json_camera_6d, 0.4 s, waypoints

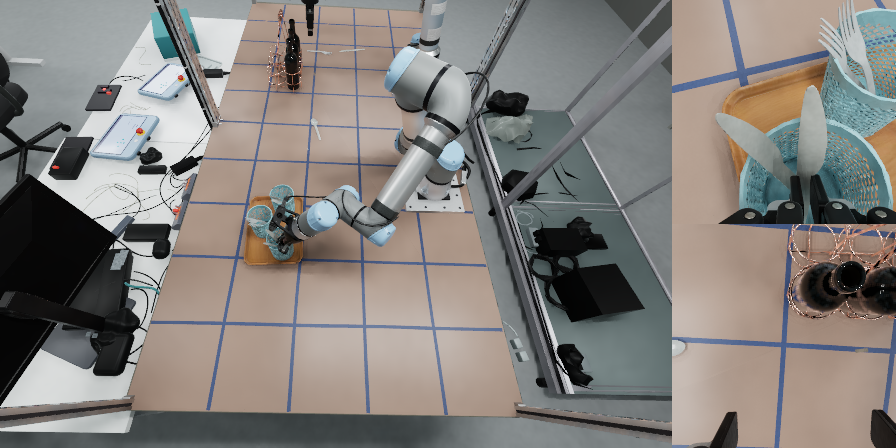R -116 -869 1282, -7 45 89, -5 -89 45, 88. L -197 60 1013, -54 28 80, 28 -83 48, 10. Camera 1026, 4 -49 -87
{"right": {"position": [-0.116, -0.869, 1.282], "rotation": [-0.996, 0.016, -0.086, -0.052, -0.894, 0.445], "gripper": 0.088}, "left": {"position": [-0.197, 0.060, 1.013], "rotation": [-0.796, -0.480, -0.368, 0.281, -0.832, 0.479], "gripper": 0.010}}

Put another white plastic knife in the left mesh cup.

{"right": {"position": [-0.116, -0.869, 1.282], "rotation": [-0.996, 0.016, -0.086, -0.052, -0.894, 0.445], "gripper": 0.088}, "left": {"position": [-0.197, 0.060, 1.013], "rotation": [-0.797, -0.480, -0.367, 0.281, -0.832, 0.478], "gripper": 0.027}}
